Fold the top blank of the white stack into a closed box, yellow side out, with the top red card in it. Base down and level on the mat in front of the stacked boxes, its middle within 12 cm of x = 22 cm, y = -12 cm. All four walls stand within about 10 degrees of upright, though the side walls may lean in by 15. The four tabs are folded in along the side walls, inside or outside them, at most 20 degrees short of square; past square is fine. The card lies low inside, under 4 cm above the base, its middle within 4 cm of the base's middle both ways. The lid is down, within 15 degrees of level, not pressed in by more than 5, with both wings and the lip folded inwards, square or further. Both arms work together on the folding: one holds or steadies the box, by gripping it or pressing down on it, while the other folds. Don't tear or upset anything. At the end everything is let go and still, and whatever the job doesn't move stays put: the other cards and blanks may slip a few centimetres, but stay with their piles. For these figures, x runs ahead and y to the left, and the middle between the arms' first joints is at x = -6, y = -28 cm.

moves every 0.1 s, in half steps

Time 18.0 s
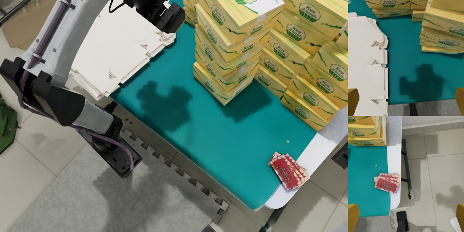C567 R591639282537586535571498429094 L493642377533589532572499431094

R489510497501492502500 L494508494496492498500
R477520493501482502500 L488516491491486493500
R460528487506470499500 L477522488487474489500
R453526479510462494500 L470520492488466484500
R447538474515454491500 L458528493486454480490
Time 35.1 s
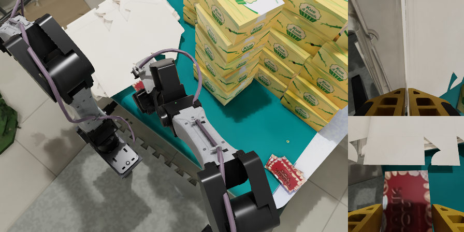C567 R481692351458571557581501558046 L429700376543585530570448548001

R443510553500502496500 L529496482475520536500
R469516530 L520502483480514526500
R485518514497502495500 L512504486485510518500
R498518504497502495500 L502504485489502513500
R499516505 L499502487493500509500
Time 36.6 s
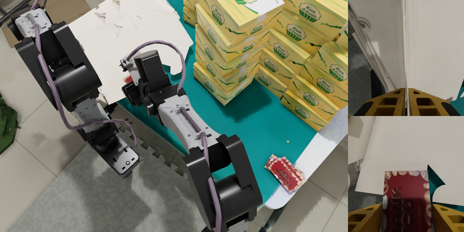C567 R474694358460573556582500558046 L434700374530594515583466544002

hold
hold
R490500511
R481498523502500499500
R472506535
R469516542502502499500
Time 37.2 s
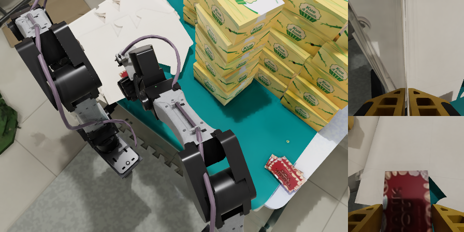C567 R470694362460572557581499558046 L434700374530594515583466544002

R461526559
R451530574502502499500
R441530584503502498500
R438530587503502498500
R446528577
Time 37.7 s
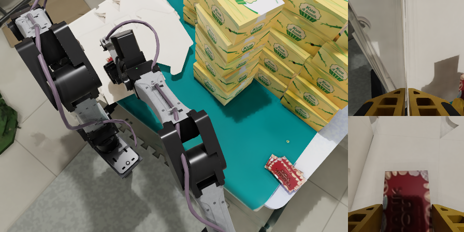C567 R457700379460571559581497559046 L434700374530594515583466544002

R456526566504502500500
R469528554
R474532546
R483538529496500498500
R490540515
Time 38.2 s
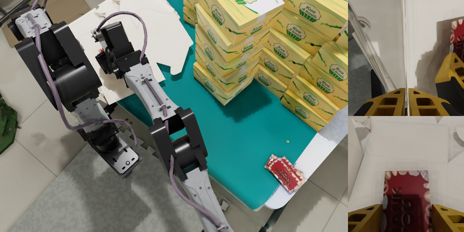C567 R451705390461570560581496558046 L434700374530594515583466544002

R506558499491500493500
R518574487488502491500
R513538494493500497500
R507506500498500501500
R505504501500500500515
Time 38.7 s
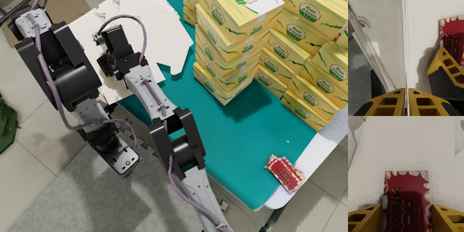C567 R451709389462572558581496558046 L434700374530594515583466544002

R507504500500500500515
R507504500500500500509
R506504499
R508506498
R506506499
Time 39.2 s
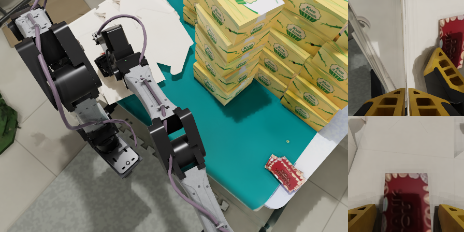C567 R451709390461571559581496558060 L434700374531594515583466544002

R511500491496500500500
R512490486
R516474476491506505500
R519462470490510511500
R532456460486522520500 L498498504
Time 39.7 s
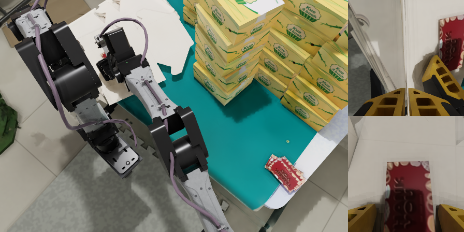C567 R453710386462573557583499556060 L434700374531594515583466544002

R544454453485530530500
R559448439483542541495 L496500500498498501500
R571444432482550548495 L495500499497496502500
R574436425482556555494 L492498498495494510500
R571430424484556559500 L489496497491490520500
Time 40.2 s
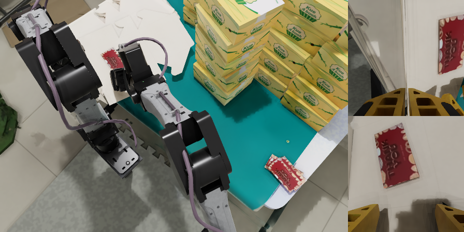C567 R465705371462570560592523530053 L435700374530594514584467543002

R564440436485556560494 L489486509488490531500
R559454451485556560500 L487480517486488539500
R554478465483556564494 L492488519483490541500
R555494474480558568500 L494496517482492539500
R559502478479564573493 L493500511484490531500
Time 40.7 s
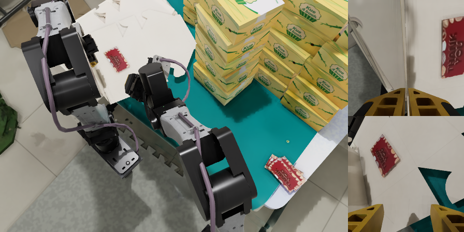C567 R476702362461560570582558495043 L439699376513599506590486542002

R565504480481566577495 L487498510488490526500
R561498482484564578493 L482498509491488520500
R561496484486562574495 L481498507495490515500
R553498487487554564495 L481500500495490510500
R548502490489548556500 L484504493495492508500
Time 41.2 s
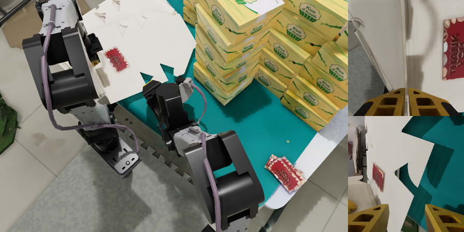C567 R485705359464550579542584465033 L439699376507600503590492543002

R541512494491538543500 L485504495495492508500
R536524497491528531500 L485504495495492508500
R526524520496516524500 L487504494495492508500
R517526539501508518500 L487504494494492506500
R513530529502504511500 L487504494494492506500
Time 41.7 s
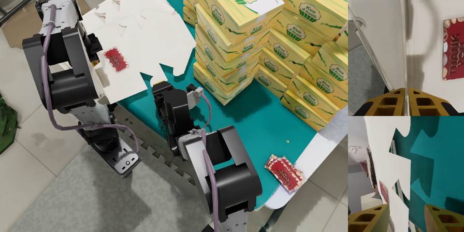C567 R489709361467545583521589460033 L439699376506600503590493544002

R505518520503500505500 L488504496496494505500
R500502512 L492502498498496504500
R502498511 L495502499
R502500511
R502500511
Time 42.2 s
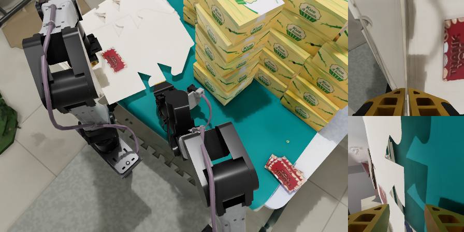C567 R489710361467544584520590461033 L438699376504600501589496546002

R502500511
R502500511
R502498511
R500494507
R499494505
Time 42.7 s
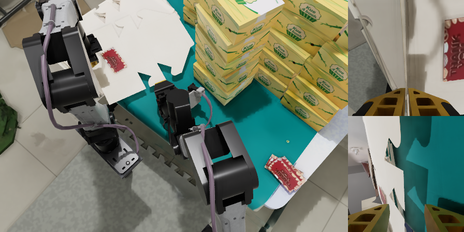C567 R490710362466543584519590461033 L438699376504600501589496546002

hold
hold
hold
hold
R498504513498496501500
R497504525499494503500
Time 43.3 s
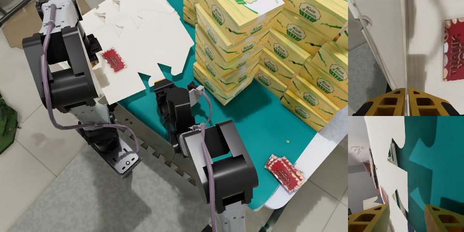C567 R489709364465542584519591462033 L438699376504600501589496546002

R491506536501492502500
R486508539500492500500
R479504538499492498494
R477496539499492498494
R471484536501492497488
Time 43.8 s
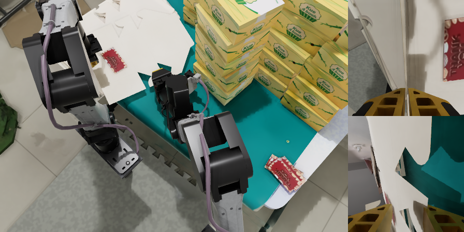C567 R487709374462541583519591463025 L438699376504600501589496546002

R463476532501490497490
R468482521499492498491
R476490514499494498500
R489504504496498498500
R497512499493500497500
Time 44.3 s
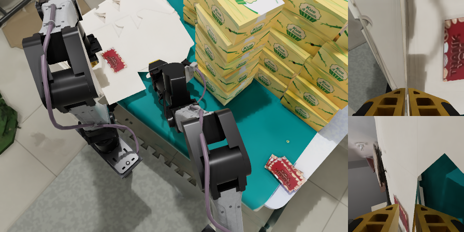C567 R484705379460541582519591464014 L438699376504600501589496546002

R499512491493500497500
R499510487
R496508486496500498486
R496508486496500498486
R496506486
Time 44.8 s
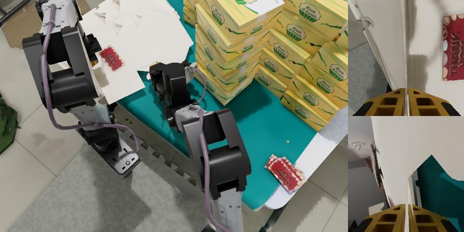C567 R484706379461542582520591462001 L437699376503600501589496546002

R497506488
R497506488
R497506488
R501504483502500487499
R505500481505500478499
